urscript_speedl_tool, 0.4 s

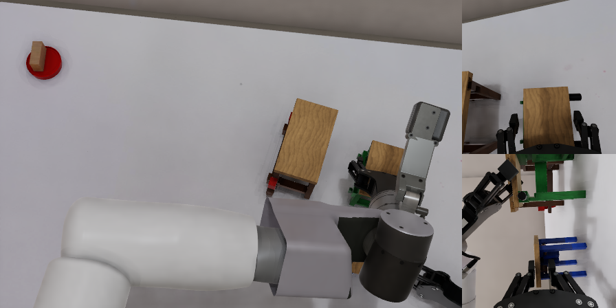R 248 929 157, -85 1 53, 1 100 0, 17. L 233 894 292, 18 77 61, 96 1 -29, 72. Camera 993, 0 94 34, 100 0 0

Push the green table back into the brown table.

speedl(in_tool([0.023, -0.004, -0.074, 0.00, 0.00, 0.00]), a=5) # right
rq_move(191) # right
speedl(in_tool([0.013, -0.023, -0.092, -0.08, 0.00, 0.12]), a=5) # left
rq_move(0) # left
